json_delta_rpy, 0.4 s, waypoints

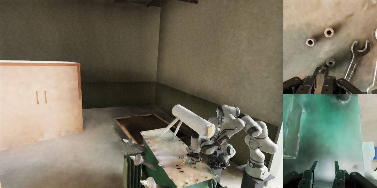R 385 61 -60, 93 9 -35, -10 100 0, 35. L 541 19 15, -16 -13 -98, 61 -79 0, 15. Camera 1491 1113 1097, -31 -92 -26, -95 32 0

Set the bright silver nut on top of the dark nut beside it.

{"right": {"position": {"x": 0.1, "y": -0.1, "z": -0.1}}, "left": {"position": {"x": 12.1, "y": 0.2, "z": 25.7}, "rotation": {"roll": 0.1, "pitch": 0.0, "yaw": -0.1}, "grip": 0.00}}
